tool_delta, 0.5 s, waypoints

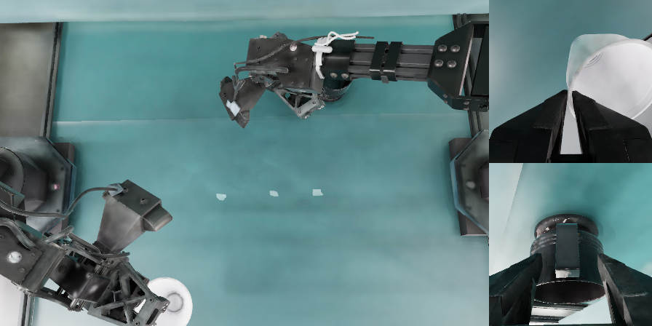R 102 746 355, 44 87 21, -42 0 91, 39. L -161 618 -21, 24 96 -14, 83 -28 -48, 2. Camera 811, -2 97 26, 100 2 0

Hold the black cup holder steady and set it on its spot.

R498497506501498500494 L500500500500500500499
